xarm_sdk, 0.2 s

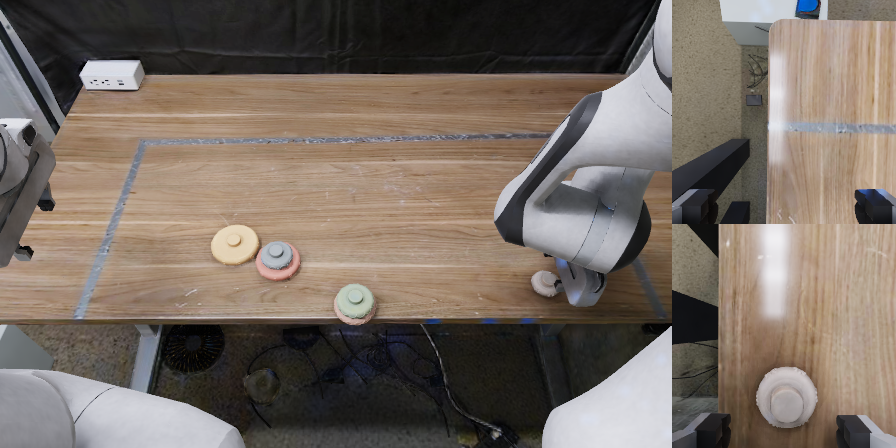R 359 -341 68, 1 -2 -100, 100 0 1, 58. L 342 487 224, 0 0 -100, 100 0 0, 77. Camera -98 54 781, 62 -1 -79, -2 -100 0
right.set_servo_cartesian([358.6, -340.7, 67.7, 179.6, 1.1, 89.9])
right.set_gripper_position(631)
left.set_servo_cartesian([342.1, 487.4, 223.6, 179.7, 0.2, 90.1])
left.set_gripper_position(841)

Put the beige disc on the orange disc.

right.set_servo_cartesian([361.5, -346.3, 64.9, 179.8, 0.0, 89.9])
right.set_gripper_position(626)
left.set_gripper_position(850)
